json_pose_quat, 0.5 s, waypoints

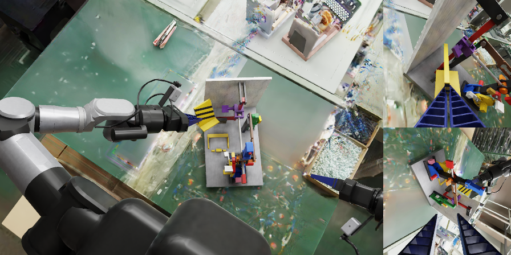R 385 -211 288, -5 77 -64, -28 60 75, 36. L 399 171 156, 64 -60 -49, -28 -77 57, 6. Camera 118 25 1130, 24 15 -96, 53 -85 0
{"right": {"position": [0.385, -0.211, 0.288], "rotation": [0.035, -0.137, 0.894, 0.425], "gripper": 0.036}, "left": {"position": [0.399, 0.171, 0.156], "rotation": [0.339, 0.863, -0.016, 0.374], "gripper": 0.006}}

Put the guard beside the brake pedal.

{"right": {"rotation": [0.036, -0.137, 0.894, 0.425], "gripper": 0.037}, "left": {"position": [0.385, 0.105, 0.113], "rotation": [0.433, 0.807, -0.240, 0.321], "gripper": 0.000}}
